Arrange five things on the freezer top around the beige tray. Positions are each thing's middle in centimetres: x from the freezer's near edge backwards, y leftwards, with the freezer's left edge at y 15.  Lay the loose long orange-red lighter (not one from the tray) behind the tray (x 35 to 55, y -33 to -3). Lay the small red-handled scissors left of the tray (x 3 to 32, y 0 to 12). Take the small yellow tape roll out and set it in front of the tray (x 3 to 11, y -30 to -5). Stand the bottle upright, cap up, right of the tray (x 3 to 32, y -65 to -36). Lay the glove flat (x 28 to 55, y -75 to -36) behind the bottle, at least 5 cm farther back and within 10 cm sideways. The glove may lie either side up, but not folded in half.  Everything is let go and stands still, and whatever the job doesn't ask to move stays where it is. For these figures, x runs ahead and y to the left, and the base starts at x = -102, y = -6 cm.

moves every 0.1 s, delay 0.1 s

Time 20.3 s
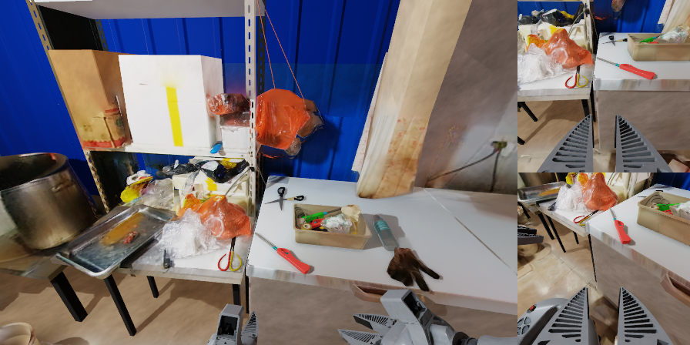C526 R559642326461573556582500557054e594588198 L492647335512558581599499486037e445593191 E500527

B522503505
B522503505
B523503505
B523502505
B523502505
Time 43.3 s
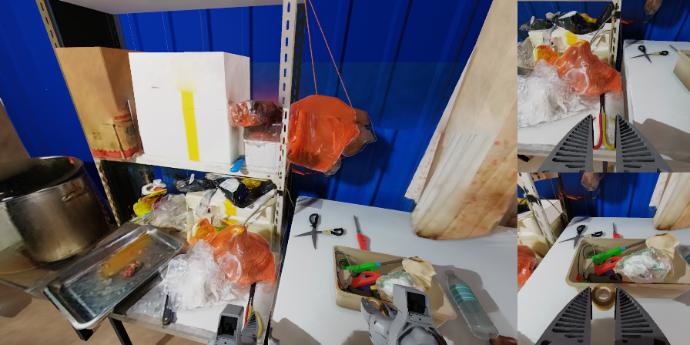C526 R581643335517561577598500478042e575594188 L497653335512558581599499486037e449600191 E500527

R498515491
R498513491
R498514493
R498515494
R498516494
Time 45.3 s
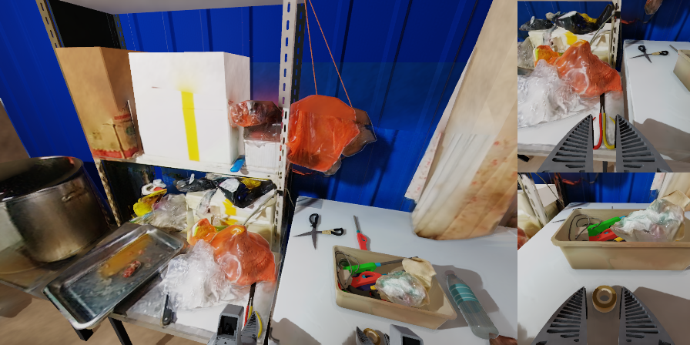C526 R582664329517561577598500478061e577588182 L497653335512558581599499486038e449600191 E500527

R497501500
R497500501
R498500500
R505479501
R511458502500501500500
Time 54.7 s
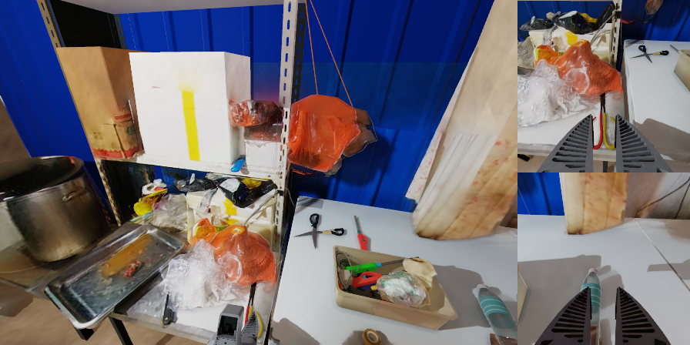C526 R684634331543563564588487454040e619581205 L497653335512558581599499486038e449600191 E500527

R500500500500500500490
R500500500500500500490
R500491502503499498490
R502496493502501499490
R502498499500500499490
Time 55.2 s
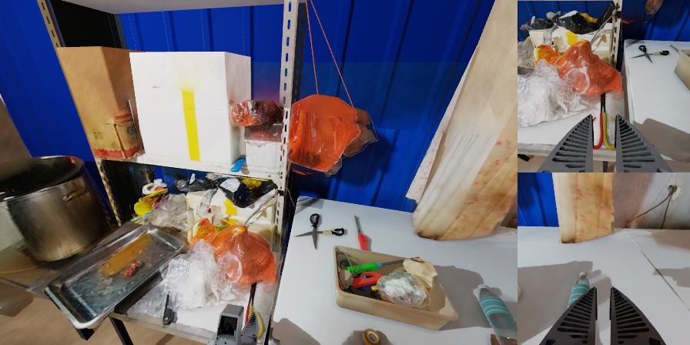C526 R686632327546559566586487452018e612581196 L497653335512558581599499486038e449600191 E500527

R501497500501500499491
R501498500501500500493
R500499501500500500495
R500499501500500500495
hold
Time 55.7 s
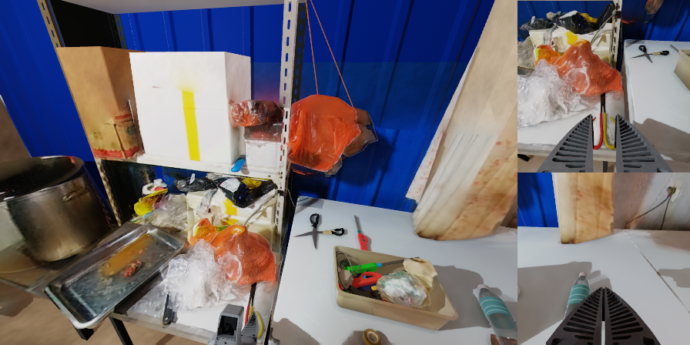C526 R687631327547558566586486452000e613581197 L497653335512558581599499486038e449600191 E500527

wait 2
R499500506498500503521
R498501511496500505521
R498500515495499505516
R499500512497499504500
R500499512497500504523
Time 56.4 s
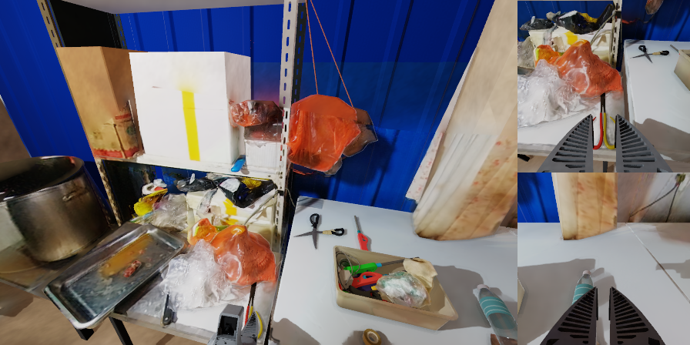C526 R685632331542565563588489453021e619581204 L497653335512558581599499486038e449600191 E500527

R499500513496500505523
R499499515496499504513
R499499513497499504500
R499499511497500504522
R500499510497500503522
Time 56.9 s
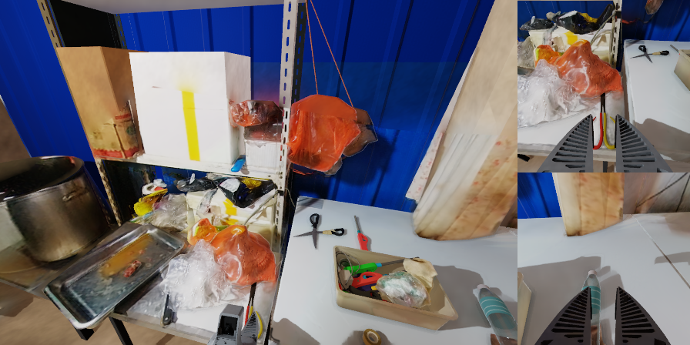C526 R684633336536573559588494454053e625579213 L497653335512558581599499486038e449600191 E500527

R499499510497500503512
R498501508497499503500
R498502507497499503500e511488510
R496503507497499503500e510487508
R499503504
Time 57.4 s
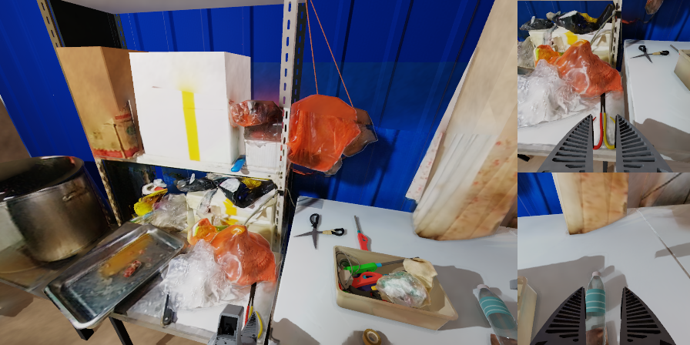C526 R684632340532577556589496454064e630576221 L497653335512558581599499486038e449600191 E500527

R500502504498500501523
R498504503498500502523
R498503504498500502512
R498503503e506489504
R498503503498499501500e506488502
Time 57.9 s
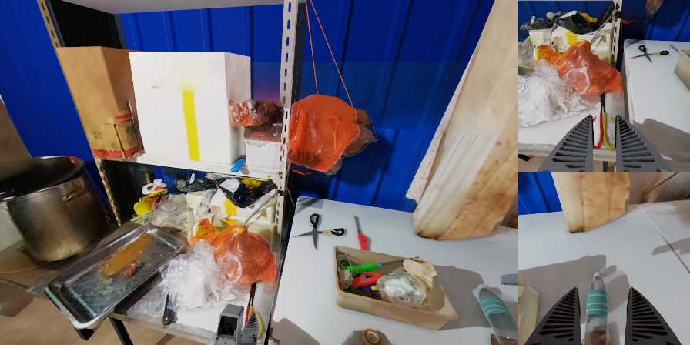C526 R683632343530579554589498454085e632573224 L497653335512558581599499486038e449600191 E500527

R500502501
R500500503499500501500
R499500503
R499501502499500502500
R498502502e504491504
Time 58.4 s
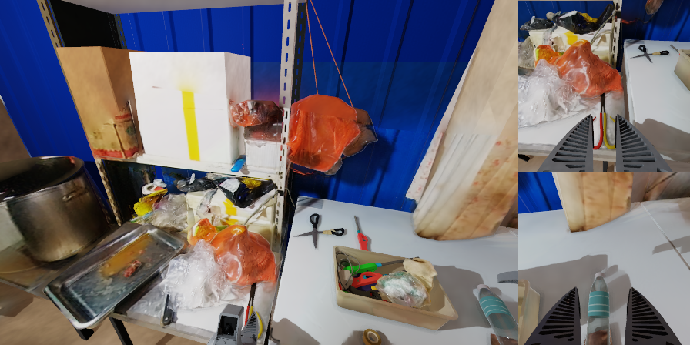C526 R683632344529580552589498454085e634569226 L497653335512558581599499486038e449600191 E500527

R498502502498499501500e504490503
R500501502
R499501503499500501500
R498501503
R499502502499500502500
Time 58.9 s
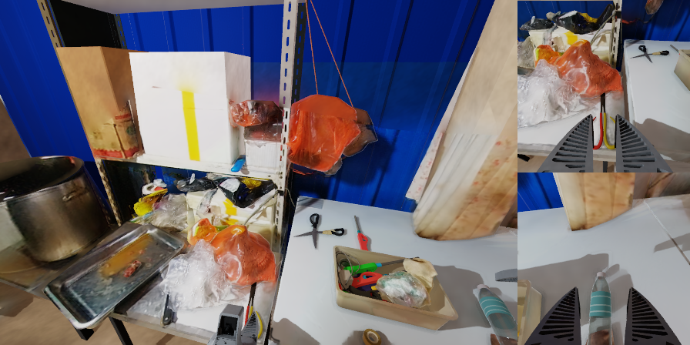C526 R683632345527581551589499455085e635567228 L497653335512558581599499486038e449600191 E500527

R499503501
R497503501
R496503500e502494500
R498503499e502494499
hold
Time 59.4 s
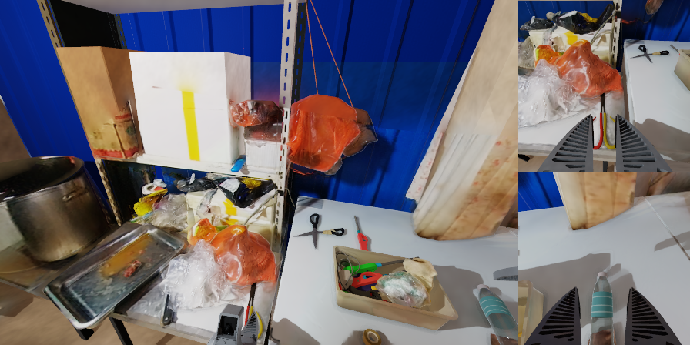C526 R682633345526582550589500455085e636566230 L497653335512558581599499486038e449600191 E500527

hold
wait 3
R499505501499500501500e501500504
R496515503497499503500e500504512
R492526506495499505500e500509523
R494528508494499505500e500510531
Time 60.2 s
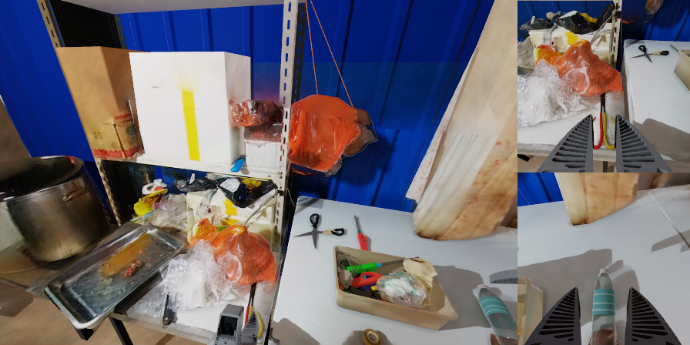C526 R680641345522586547589502455085e636566234 L497653335512558581599499486038e449600191 E500527

R499524510493499504500e500507536
R504518508493499503500e500502538
R509507506494500502500e501498534
R511501502495501501500e501496527
R510497502497501500500e501496518
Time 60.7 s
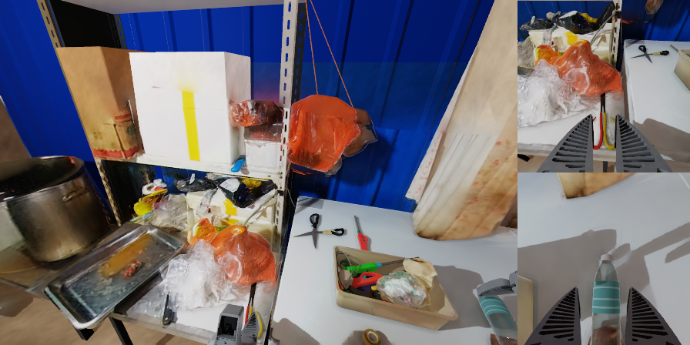C526 R681652346516592535590501456085e635568247 L497653335512558581599499486038e449600191 E500527

R505496502e500497508
R502497500
R501500498
R501500498
R501500498
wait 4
R501506502
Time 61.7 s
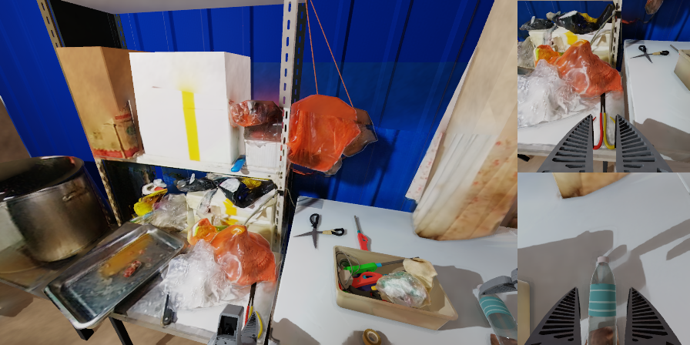C526 R682651347517593534589500455085e635567252 L497653335512558581599499486038e449600191 E500527

R502511504499500500500
R502512507499501501500
R502508509500501501500
R500507510500500501500
R499510507500500501500
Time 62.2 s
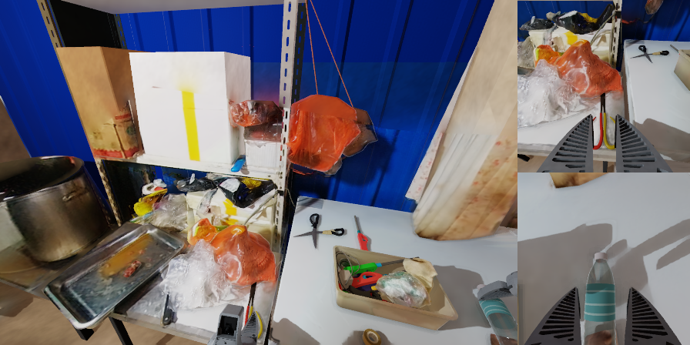C526 R683659346516594529589499455085e635567255 L497653335512558581599499486038e449600191 E500527

R501508508500501501500
R501511505
R500509507500500502500
R499509504e495509509
R499502508e496508505
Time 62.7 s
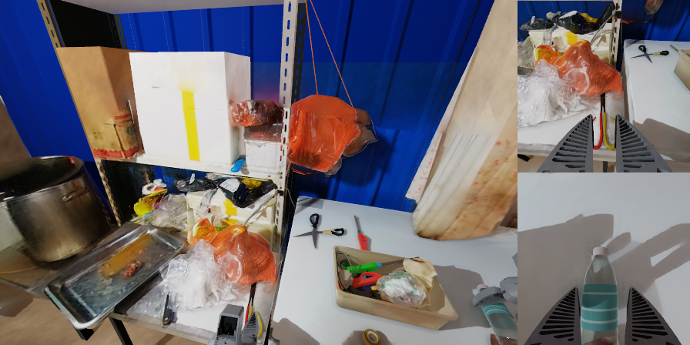C526 R684664347515595527589499455085e634569259 L497653335512558581599499486038e449600191 E500527

R496502505502500501494
R497502501501500500494
R498501501500500500488
R498501502500500501488
R498500501500500501488
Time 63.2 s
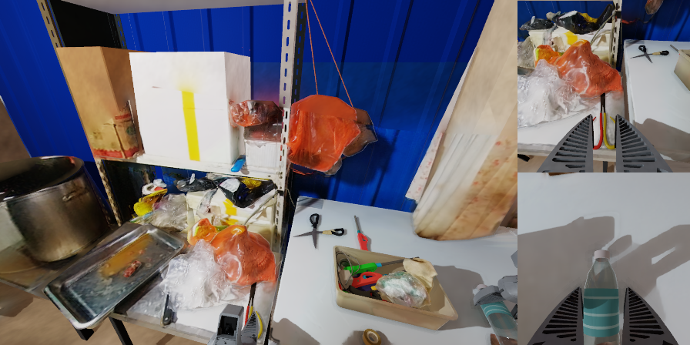C526 R683665348515595528589500455067e633570260 L497653335512558581599499486038e449600191 E500527

R499500500500500500488
R499501500500500500488
R498500501501500500488
R498500501501500501488
R500501500500500500494
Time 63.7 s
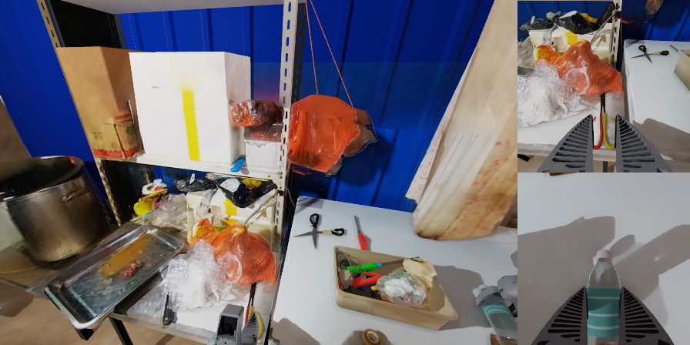C526 R683665348514595528589500455057e633570258 L497653335512558581599499486038e449600191 E500527

R501500500500500500494
R503479496505502495494
R504459492510503490504
R506462467511504487500e493520418
R509472442511505486500e483529403
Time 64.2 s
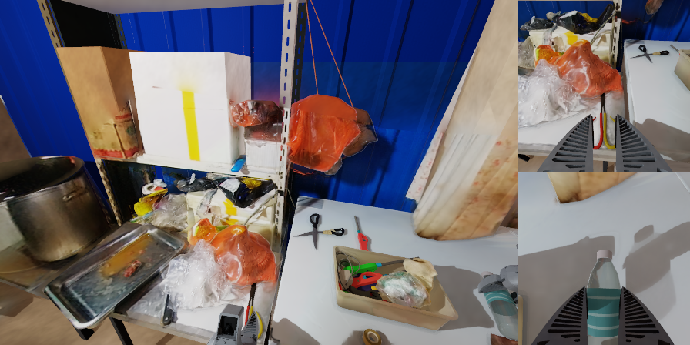C526 R684652351522589540588499453057e632572245 L497653335512558581599499486038e449600191 E500527

R515474429512507485500e473528395
R517477425512507485500e465522401
R510482435511505488500
R508479447512505490500
R511475450513505489500
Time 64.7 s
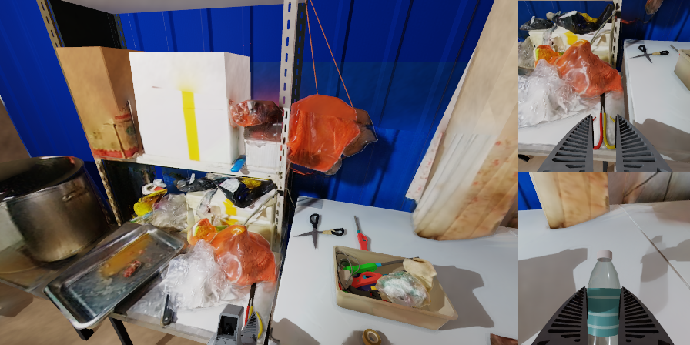C526 R692635323547567557582491443057e616581203 L497653335512558581599499486038e449600191 E500527

R512473451513505489500
R512471450513505489500
R513469451513505488500
R512470451513505488500
R510472451513505489500
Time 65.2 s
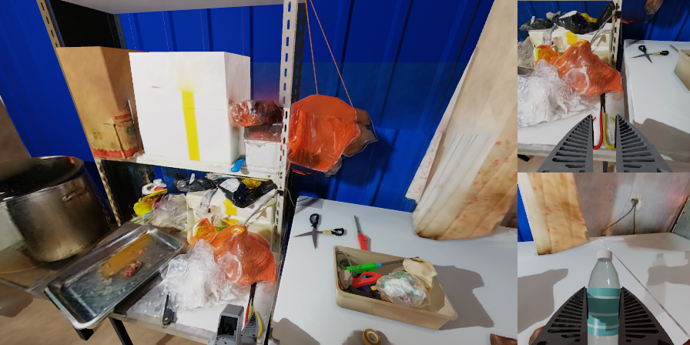C526 R698621303561543566576489436056e596581183 L497653335512558581599499486038e449600191 E500527

R507483468508504493500
R503495487502502498500
R500500499
hold
hold
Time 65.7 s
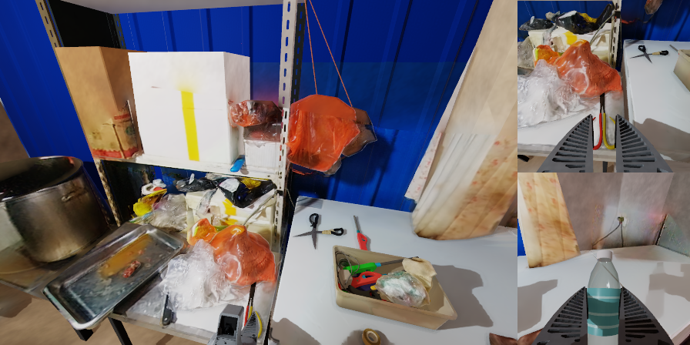C526 R700617295566535566573489433056e582583180 L497653335512558581599499486038e449600191 E500527

hold
R500504499506501495500
R501509500511503490500
R501512500515505488500
R502509501516505487500
R501510501515505488500
R500511501515505488500
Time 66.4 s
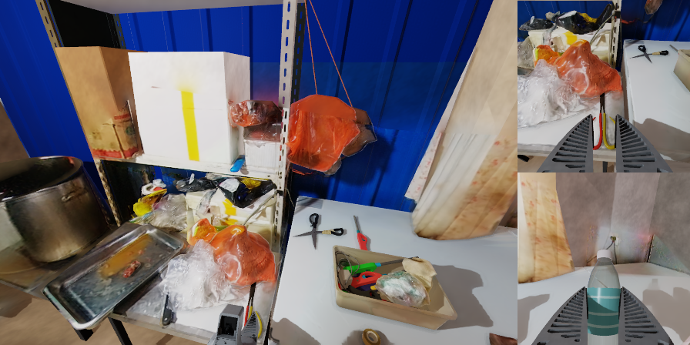C526 R701622295575507566567490426056e571596191 L497653335512558581599499486038e449600191 E500527

R499511503515504488500
R499512504515504488500
R498512505515503488500
R498512507514503488500
R500506505510503492500
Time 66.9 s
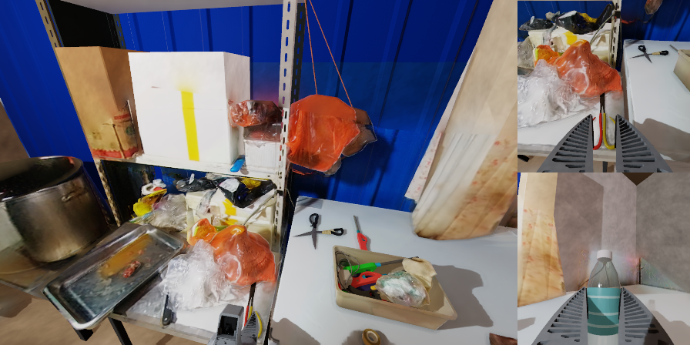C526 R701630294577476559560496420056e570610216 L497653335512558581599499486038e449600191 E500527

R501505505507502495500
R502508501505501496500
R501511501504501496500
R501508502504502496500
R502503503503501498500
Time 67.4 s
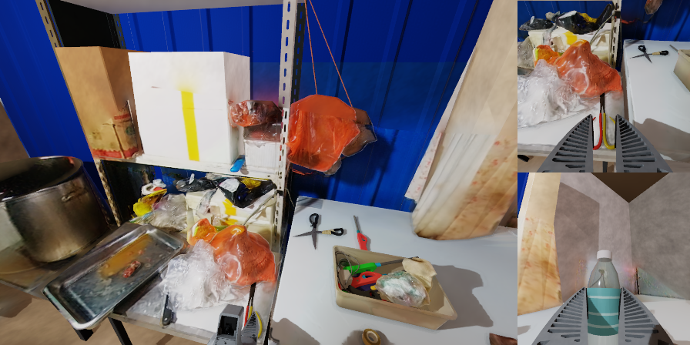C526 R701636294576466555558499419056e578614236 L497653335512558581599499486038e449600191 E500527

R501500504
R501499500501500499540
R501498500500501499540e501500508
R501497501500501499527
R499501502500500500506
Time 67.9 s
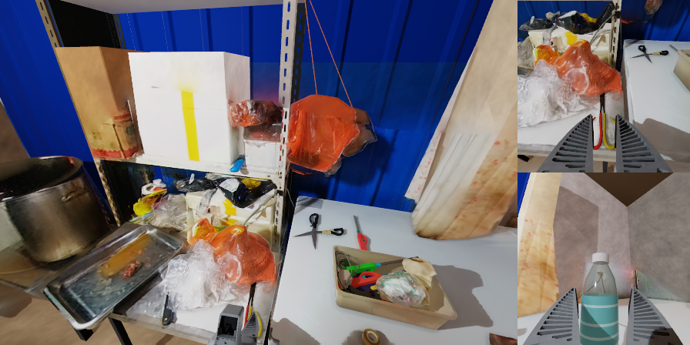C526 R701635295576465554558499418095e581614244 L497653335512558581599499486038e449600191 E500527

hold
R499498501
R499499501
hold
R495498498498500503500
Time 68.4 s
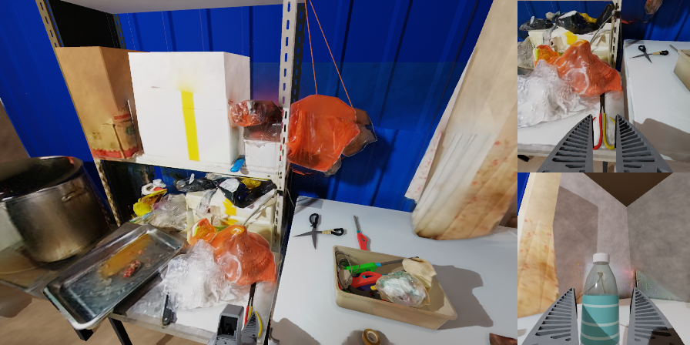C526 R701636295576465554558500418096e579614241 L497653335512558581599499486038e449600191 E500527

R491494495497500505500
R487496487495500507500
R489499486495500507500
R489499489495500506500
R488498491495500506500
